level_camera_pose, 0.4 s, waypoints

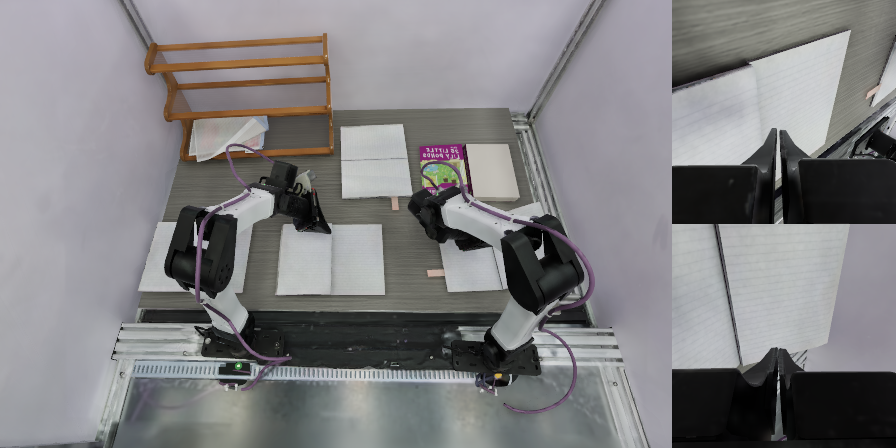R 346 843 396, 78 56 27, 57 -82 3, 0. L -65 888 465, 64 75 17, 76 -65 0, 0. Camera 949, -4 88 47, 100 5 0
R586711349578556527557418503000 L484722366564575517576435500000

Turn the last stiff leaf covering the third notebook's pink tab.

R550722347561574527577436502000
